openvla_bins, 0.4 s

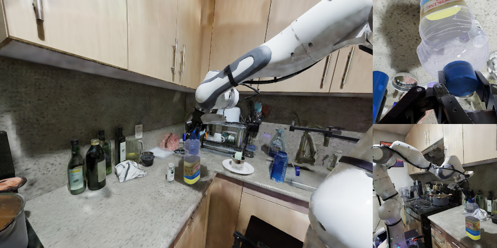R 33 65 704, -28 83 48, -83 5 -56, 42. Camera 468, 7 -98 -17

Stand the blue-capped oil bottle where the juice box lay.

128 137 130 128 129 129 8
